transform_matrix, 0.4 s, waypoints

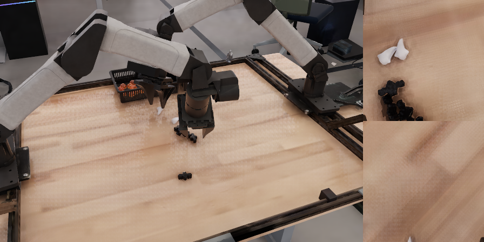R 146 16 29, -26 33 -91, 75 67 3, 40. L -46 -34 24, 51 -17 -84, -28 -96 2, 41. Camera -727 264 595, 77 -29 -57, -35 -94 0
right matrix: -0.615 0.746 -0.257 0.146 0.671 0.666 0.325 0.016 0.414 0.027 -0.910 0.029; gripper: 0.040
left matrix: 0.810 -0.283 0.515 -0.046 -0.226 -0.959 -0.171 -0.034 0.542 0.023 -0.840 0.024; gripper: 0.041

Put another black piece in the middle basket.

right matrix: -0.607 0.752 -0.257 0.144 0.688 0.659 0.304 0.010 0.398 0.009 -0.917 0.019; gripper: 0.041
left matrix: 0.802 -0.296 0.519 -0.048 -0.250 -0.955 -0.158 -0.029 0.543 -0.003 -0.840 0.018; gripper: 0.042
